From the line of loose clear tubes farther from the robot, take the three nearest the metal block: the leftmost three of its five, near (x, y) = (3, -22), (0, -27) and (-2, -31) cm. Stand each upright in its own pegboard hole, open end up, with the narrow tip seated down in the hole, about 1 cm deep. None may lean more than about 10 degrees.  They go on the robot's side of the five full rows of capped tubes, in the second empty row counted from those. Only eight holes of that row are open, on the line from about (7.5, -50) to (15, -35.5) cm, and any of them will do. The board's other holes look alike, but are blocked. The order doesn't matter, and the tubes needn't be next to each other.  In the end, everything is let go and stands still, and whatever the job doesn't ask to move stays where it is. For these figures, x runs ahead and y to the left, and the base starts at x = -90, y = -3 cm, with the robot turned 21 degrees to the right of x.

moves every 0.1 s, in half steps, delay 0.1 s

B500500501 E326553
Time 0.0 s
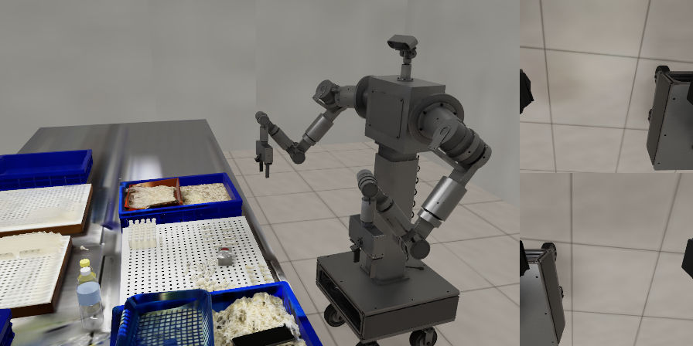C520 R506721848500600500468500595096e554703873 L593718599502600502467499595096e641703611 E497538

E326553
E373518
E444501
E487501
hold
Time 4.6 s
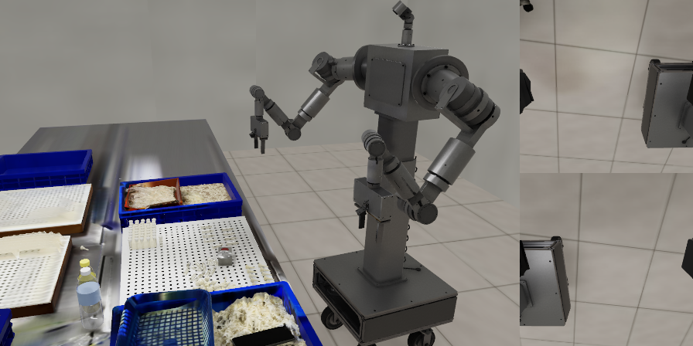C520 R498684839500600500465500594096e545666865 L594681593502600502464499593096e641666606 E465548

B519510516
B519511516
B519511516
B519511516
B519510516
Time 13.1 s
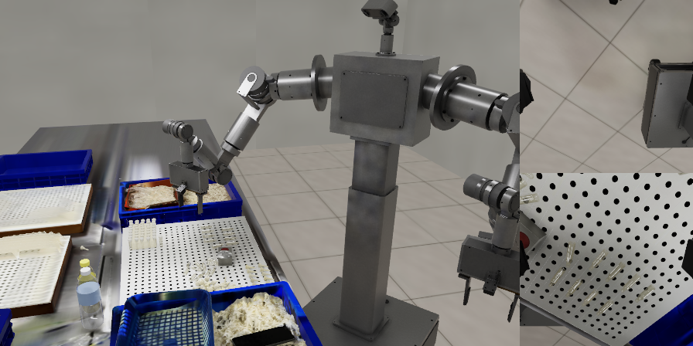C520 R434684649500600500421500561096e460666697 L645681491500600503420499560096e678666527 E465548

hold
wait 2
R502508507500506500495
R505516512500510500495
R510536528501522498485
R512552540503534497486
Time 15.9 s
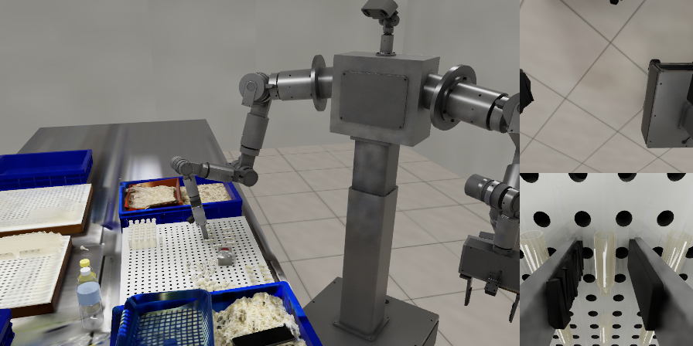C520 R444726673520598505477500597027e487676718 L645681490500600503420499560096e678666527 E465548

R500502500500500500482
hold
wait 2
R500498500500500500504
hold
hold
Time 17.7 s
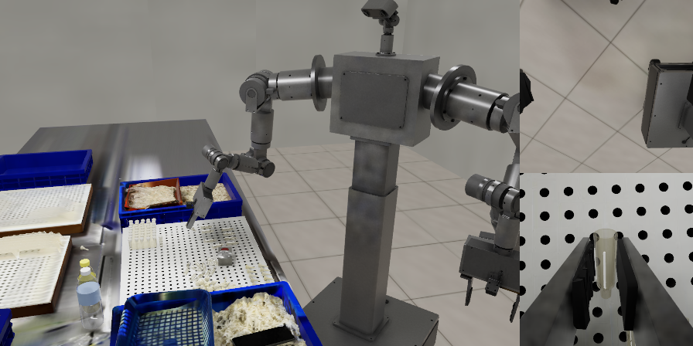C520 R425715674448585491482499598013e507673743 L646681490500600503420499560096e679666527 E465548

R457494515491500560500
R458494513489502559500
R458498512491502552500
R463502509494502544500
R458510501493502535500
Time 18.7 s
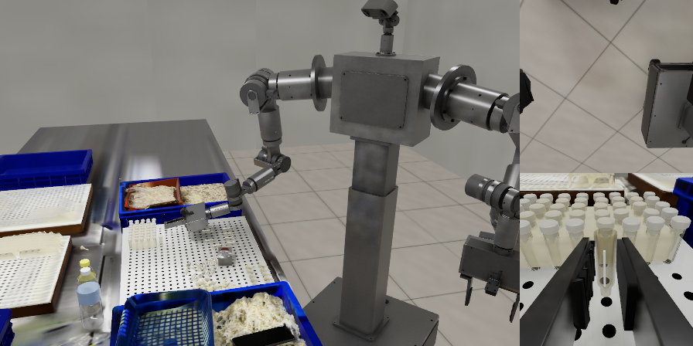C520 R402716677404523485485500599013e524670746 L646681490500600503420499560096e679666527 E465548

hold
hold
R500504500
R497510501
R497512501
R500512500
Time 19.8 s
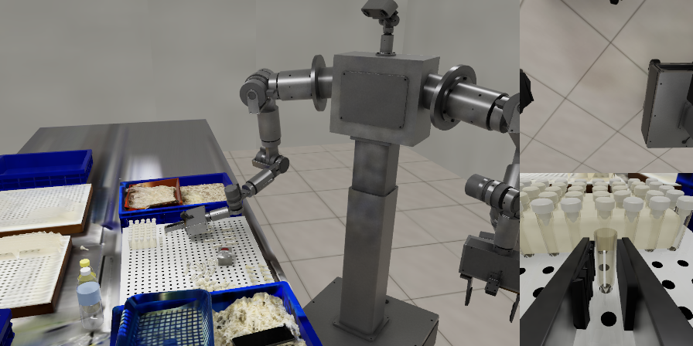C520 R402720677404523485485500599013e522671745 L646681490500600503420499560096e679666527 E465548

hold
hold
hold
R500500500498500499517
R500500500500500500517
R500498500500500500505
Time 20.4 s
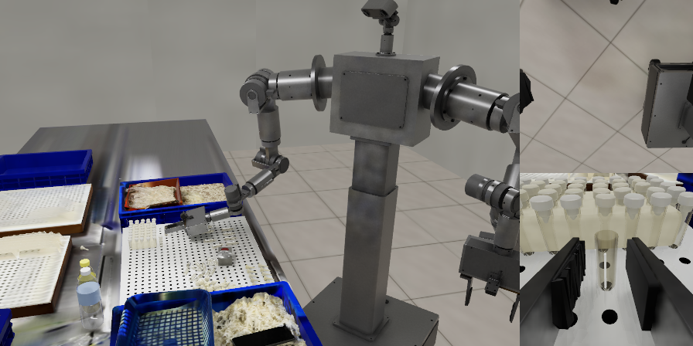C520 R402721677404523485485500599027e522671745 L646681490500600503420499560096e679666527 E465548

hold
hold
hold
R510494501
R520490502
R542480505503500490500
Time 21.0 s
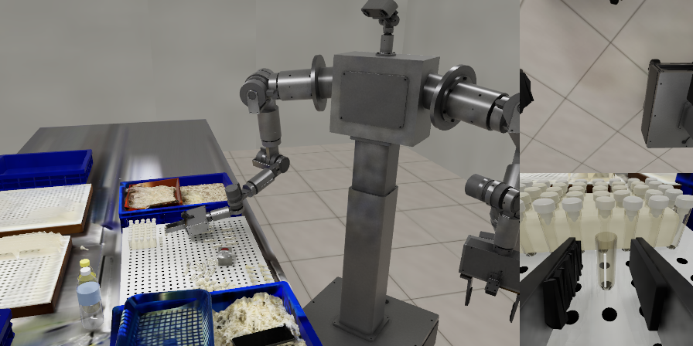C520 R403720677404523485485500599029e524670746 L646681490500600503420499560096e679666527 E465548

R560470509504500482500
R562476504506500462500
R561482493510498442500
R561486476510496436500e438512522
R560494459511492434500e419530478
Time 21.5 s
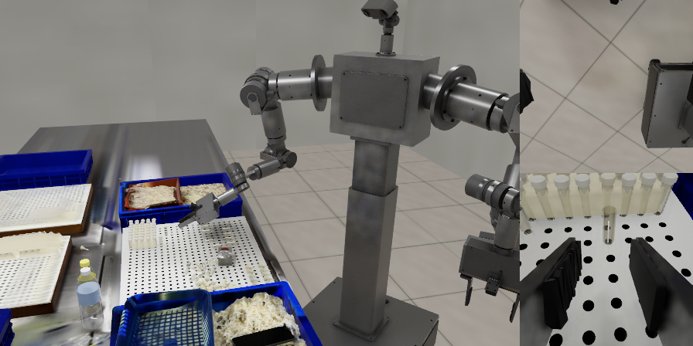C520 R419715678417555489485498599030e529667749 L646681490500600503420499560096e679666527 E465548

R545492458508494442500
R541494463508498442500
R541494463508498442500
R540494461508498444500
R537494464508498448500
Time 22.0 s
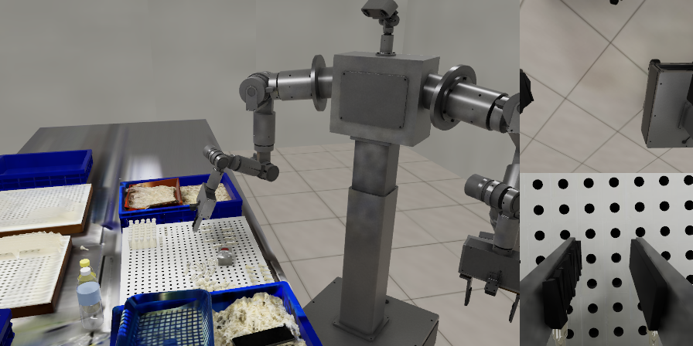C520 R435716669466594495480498598030e508675730 L645681490500600503420499560096e678666527 E465548

R532494466507498454500e418500421
R524496472505500464500e433496447
R517496480505500472500
R513496485502498482500
R508496490501500492500
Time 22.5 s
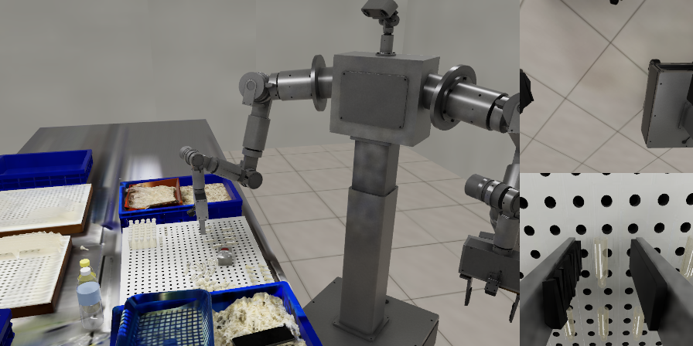C520 R443715662503600501478499598030e491676711 L645681490500600503420499560096e678666527 E465548

R503498497
hold
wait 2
R504508501501498496500
R506518502501498490500
R510530503503500484500
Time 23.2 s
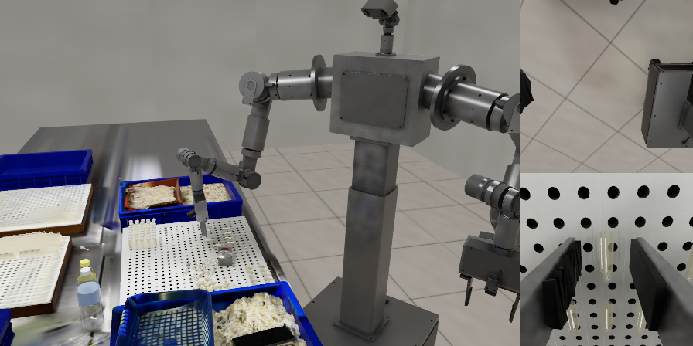C520 R444716662508600502478500597030e490676708 L646681490500600503420499560096e679666527 E465548

R513540504504500482500
R510532503502500488500
R506524502502500494500
R504518501
R504514501
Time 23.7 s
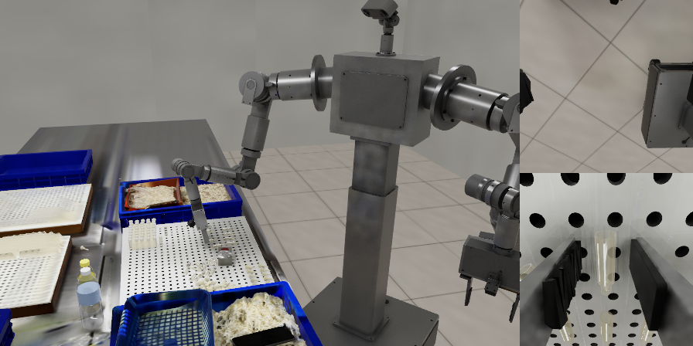C520 R447725662519598505478500597030e489675708 L646681490500600503420499560096e679666527 E465548

R502508501501500498478
R502502501501500498478
hold
hold
hold
R500498500500500500504
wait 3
R498486499498500506500
R494474498497500510500
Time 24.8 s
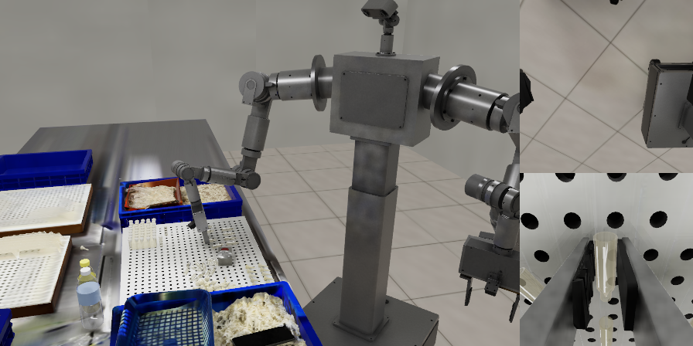C520 R447726662519598505478500597013e490676709 L646681490500600503420499560096e679666527 E465548

R483464501496502524500
R470454501494502538500
R458468505490502549500
R447486508488502561500
R452492512490502562500
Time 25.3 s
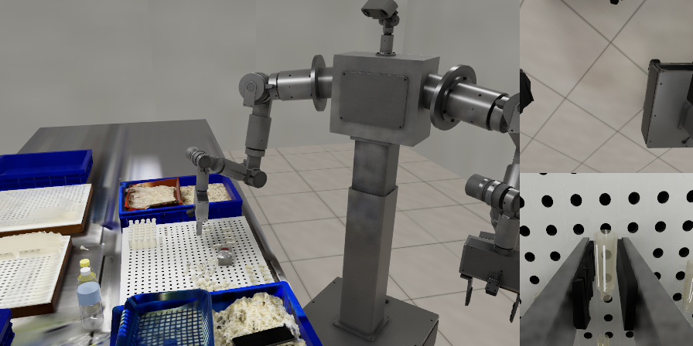C520 R437717662482598497480499598013e498676718 L646681490500600503420499560096e679666527 E465548

R454492512490502562500e559488608
R454492512488500561500e553482608
R456492513490500562500
R458494513491502560500
R456494511489502559500
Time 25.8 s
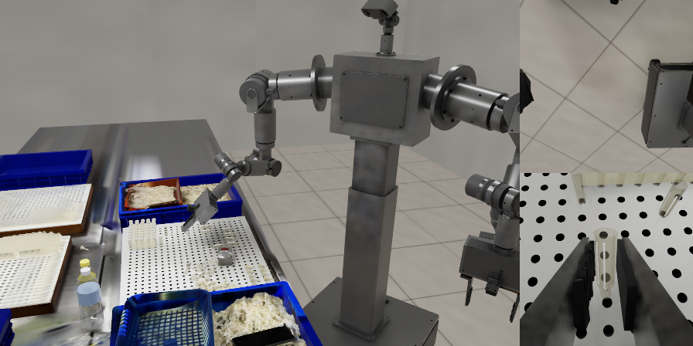C520 R421713664427567488483499599013e514673742 L646681490500600503420499560096e679666527 E465548

R458496512491502554500
R462498506493500546500
R458508501495500534500e485506489
R453518495496502526500
R464512494496500518500
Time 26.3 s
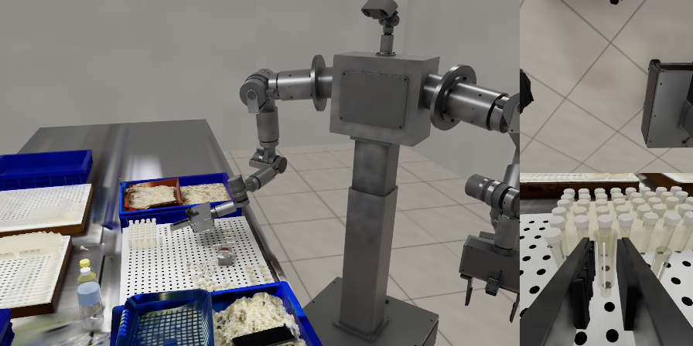C520 R408713666405527486485500599013e520671746 L646681490500600503420499560096e679666527 E465548

R481508494499500508500
R491504497
hold
hold
hold
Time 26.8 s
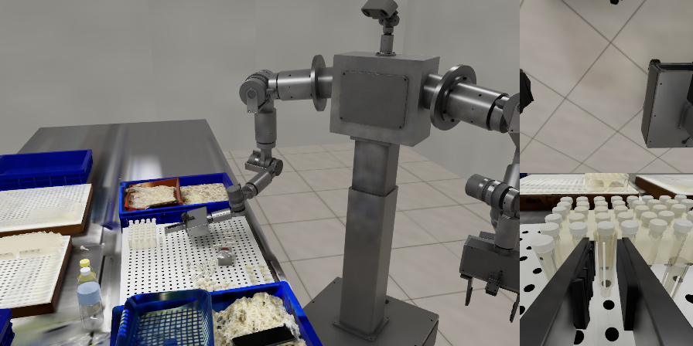C520 R405715665403521486485499599013e516673743 L646681490500600503420499560096e679666527 E465548

R499506504
R498512506
R499512502
R500512500
R498510499
R498510499
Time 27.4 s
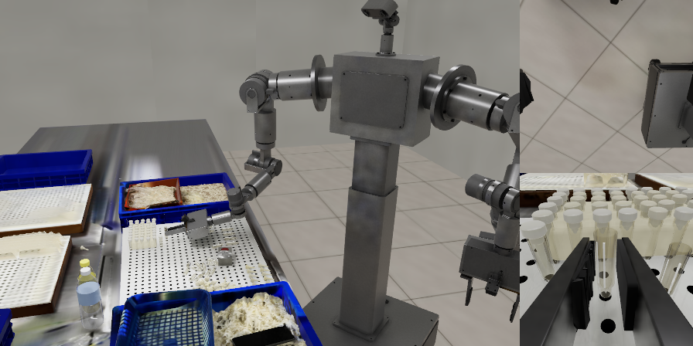C520 R404718666403521486485500599013e515673743 L646681490500600503420499560096e679666527 E465548

R500510500
R500510500
R500506500
hold
hold
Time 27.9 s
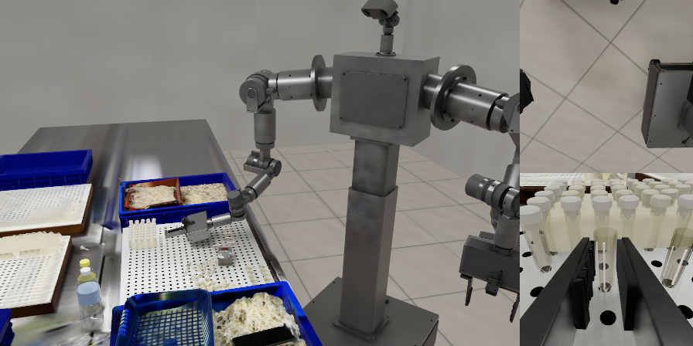C520 R404721666403521486485500599013e514673742 L646681490500600503420499560096e679666527 E465548

hold
R500498500500500500517
R500498500500500500517
R500500500500500500505
hold
hold
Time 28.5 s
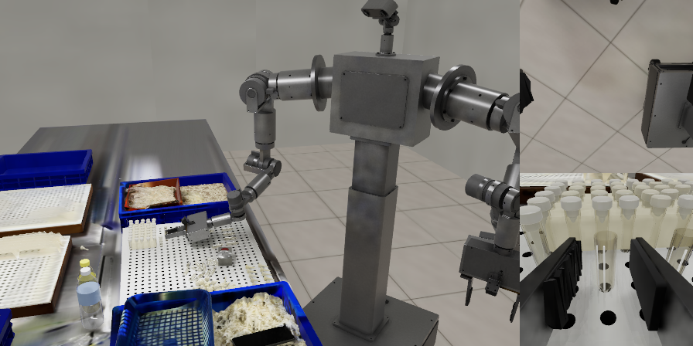C520 R404721666403521486485500599029e515673743 L646681490500600503420499560096e679666527 E465548

hold
R512494502
R522488503
R542478506504496489500
R562470510509492480500
R566476503516488463500
R566484490522486446500
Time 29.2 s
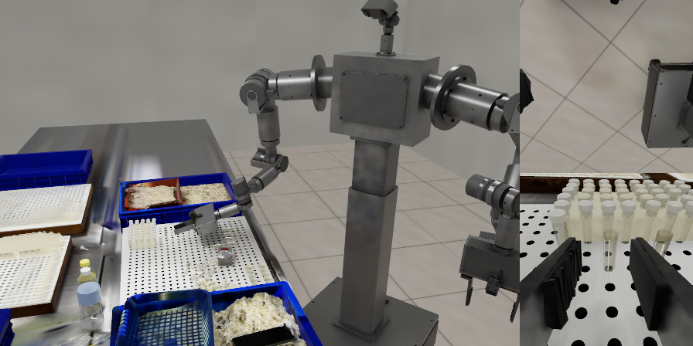C520 R415715667407534483480496598030e521670747 L646681490500600503420499560096e679666527 E465548

R566490478521484442500
R562496464521480442500e433522474
R557496462523482444500e426532438
R553496461522482446500
R554496459522482446500
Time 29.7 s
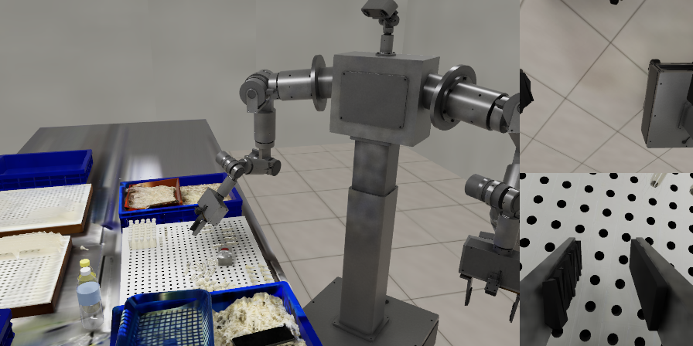C520 R435715661445582485460490591030e511673740 L646681490500600503420499560096e679666527 E465548

R553494460522484446500
R548494463518486451500
R543494464516488457500
R535496471514490465500e446494428
R527496475509490471500e454492447
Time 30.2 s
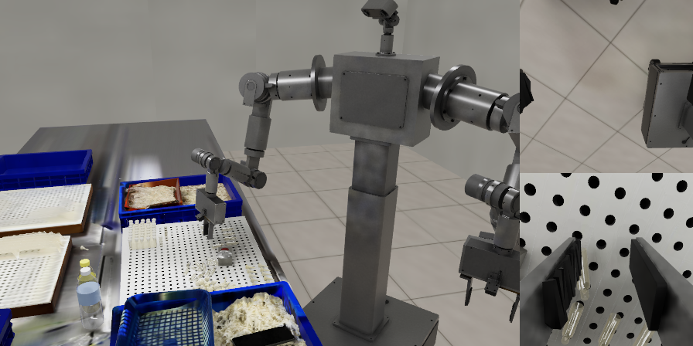C520 R450715652492600499443496582030e495677712 L646681490500600503420499560096e679666527 E465548

R517498487508494482500
R509498490505498491500
R504498495
hold
hold
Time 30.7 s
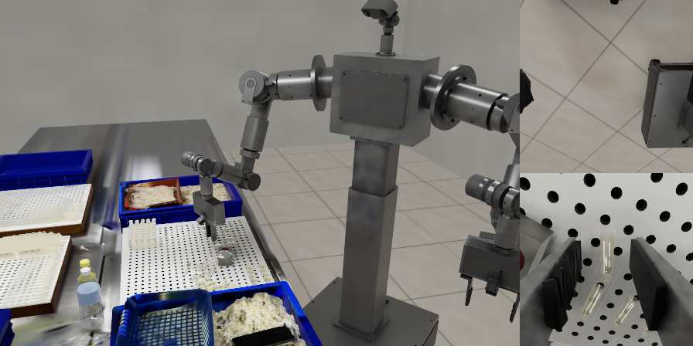C520 R453715649504600504440499580030e489675704 L646681490500600503420499560096e679666527 E465548

hold
R503510503502500494500
R505518504505500491500
R508530507508500488500
R511540510511500485500
R508534507508502490500
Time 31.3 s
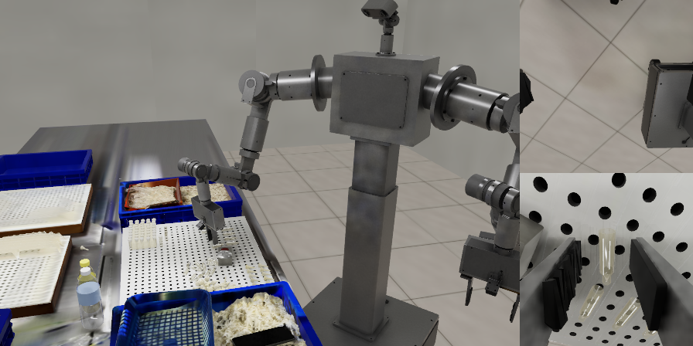C520 R455720650512599509440500580030e489675703 L646681490500600503420499560096e679666527 E465548

R503524503504502495500
R503518503
R503514503
R501508503500500500478
R500502500500500500478
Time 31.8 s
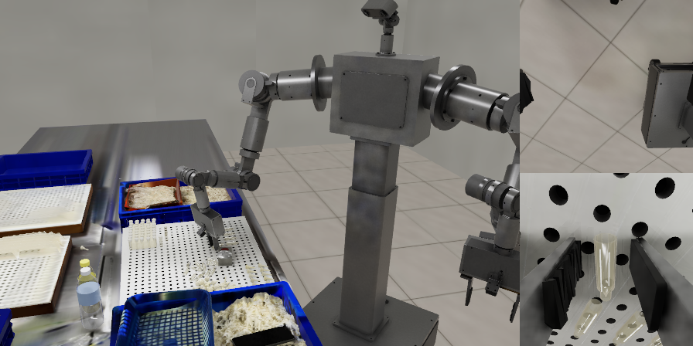C520 R456726651516598512440500580021e489675703 L646681490500600503420499560096e679666527 E465548

hold
hold
hold
R500500500500500500504
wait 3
R498488499499500504500
R496478499498502508500
R485464499492506518500
R477452501489508528500
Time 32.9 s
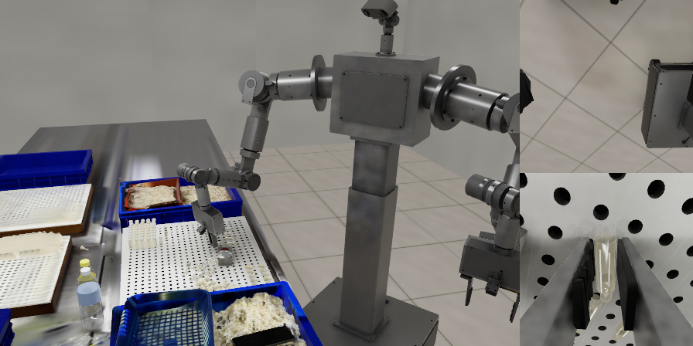C520 R455723651511599510442498581013e490675705 L646681490500600503420499560096e679666527 E465548

R460468506485510539500
R443486507479512550500
R444492511479512552500
R448492512479514552500
R449492513479514552500
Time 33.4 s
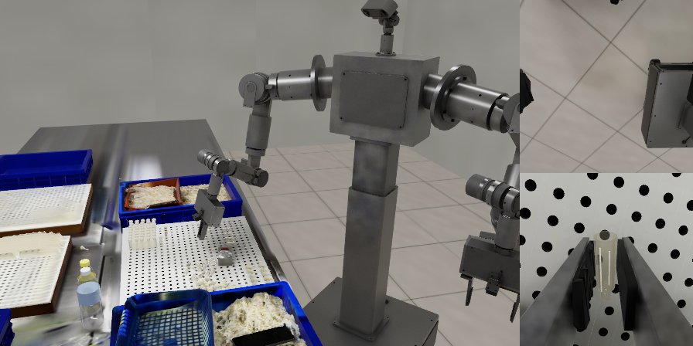C520 R440716651466594492454491589013e499677721 L646681490500600503420499560096e679666527 E465548

R450492511479512552500e536488594
R449494513481512553500e532486582
R448494512481514553500
R452494512479514550500
R453492510480512548500
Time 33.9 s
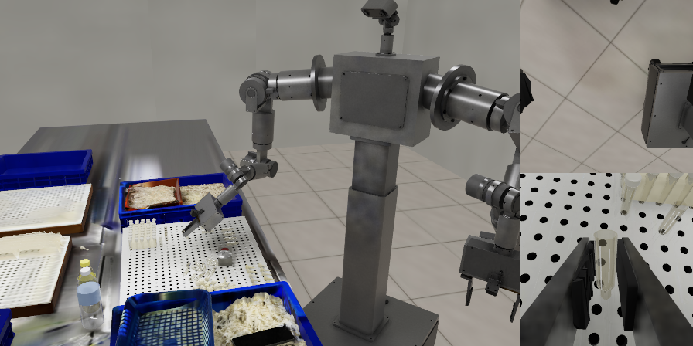C520 R424713654422560483473492596013e510674741 L646681490500600503420499560096e679666527 E465548

R454496506484510543500
R456500505486508537500
R458508501489506528500
R458518494493506521500
R468512494496504513500
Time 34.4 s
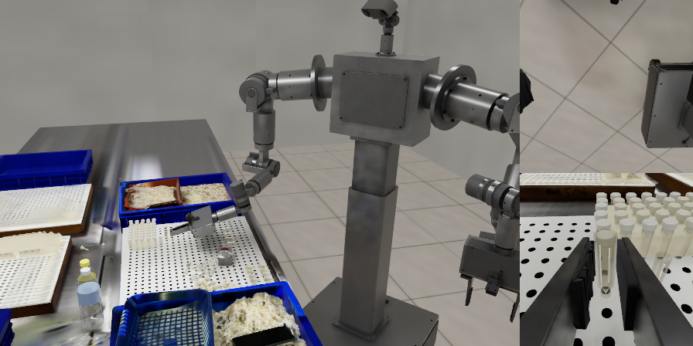C520 R411713655405526485484499599013e513674740 L646681490500600503420499560096e679666527 E465548

R480506496498502506500
R490504499
hold
hold
hold
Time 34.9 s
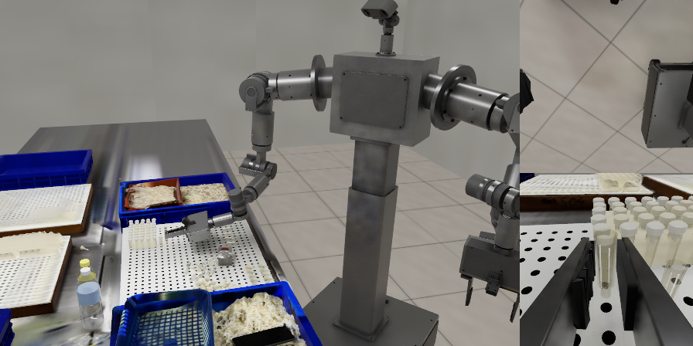C520 R407715654403521486485500599013e509675737 L646681490500600503420499560096e679666527 E465548

R503506499
R502512501
R500514500
R500512500
R500512500
R500512500
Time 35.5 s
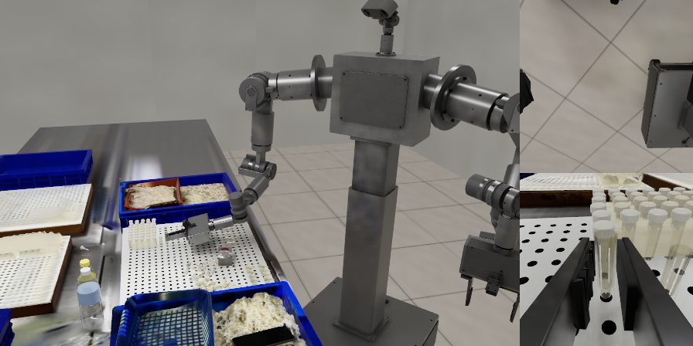C520 R407718655403521486485500599013e509675736 L646681490500600503420499560096e679666527 E465548

R500510500
R500510500
R501506498
hold
hold
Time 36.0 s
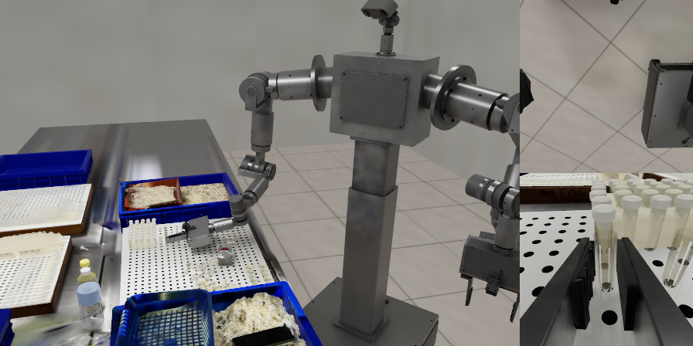C520 R407721654403521486485500599013e508676735 L646681490500600503420499560096e679666527 E465548

hold
R500498500500498500517
R500498500500500500517
hold
hold
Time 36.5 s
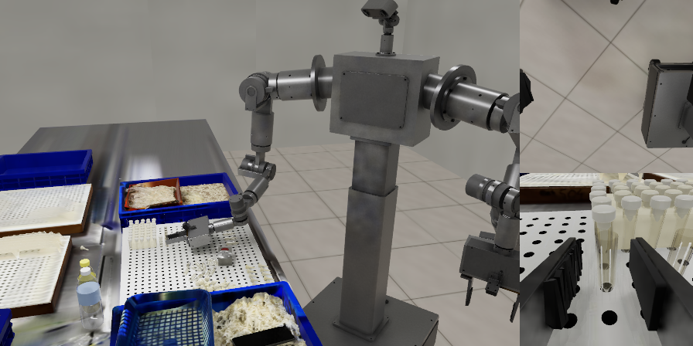C520 R407720654403521486485500599029e508676736 L646681490500600503420499560096e679666527 E465548

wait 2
R509496503
R518490504
R534480513499498496505
R547470524501496490505
R540464545504494480515
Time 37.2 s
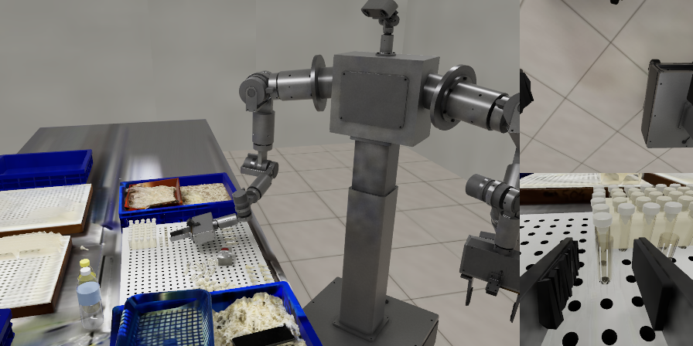C520 R413717656404523485484500599033e512674741 L646681490500600503420499560096e679666527 E465548

R530460563506490470515
R521466557504492474512
R515472545504494482509
R510482528504496489500
R503490516502498492500
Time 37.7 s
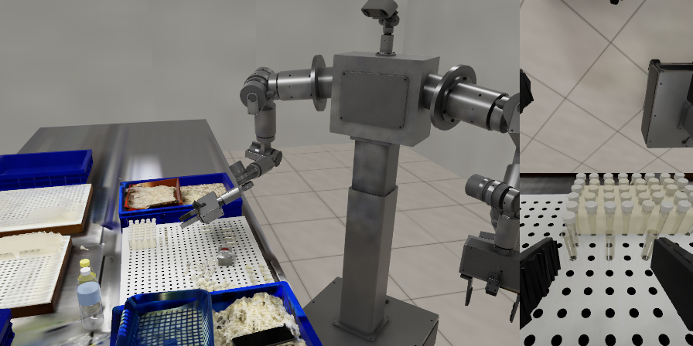C520 R420708669413544480477500597057e515667759 L646681490500600503420499560096e679666527 E465548

R502494507
hold
hold
hold
hold
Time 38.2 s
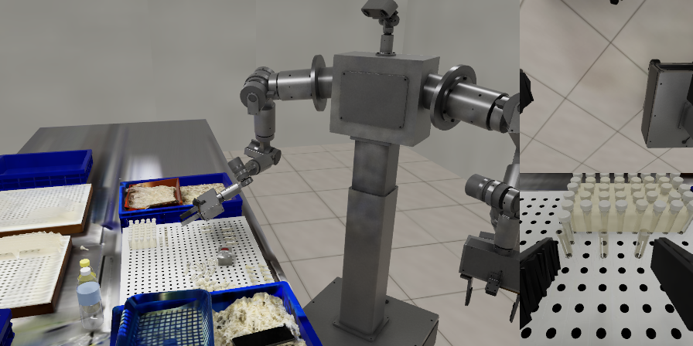C520 R420707671414546479476500597057e514666762 L646681490500600503420499560096e679666527 E465548

hold
hold
hold
hold
hold
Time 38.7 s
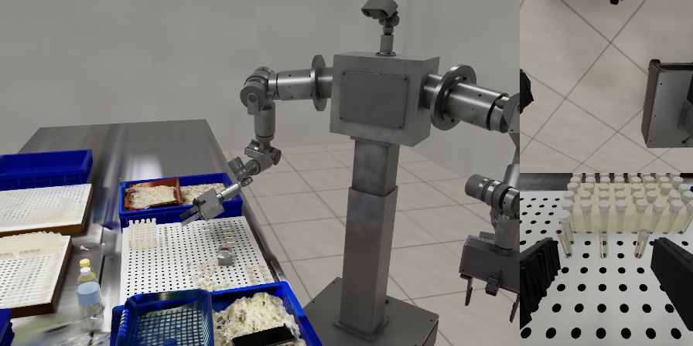C520 R420707671414546479477500597057e514666762 L646681490500600503420499560096e679666527 E465548

hold
hold
hold
hold
hold
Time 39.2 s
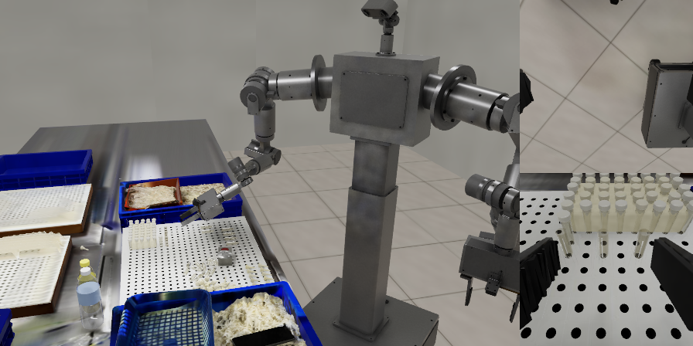C520 R420707671414546479477500597057e514666762 L646681490500600503420499560096e679666527 E465548

done
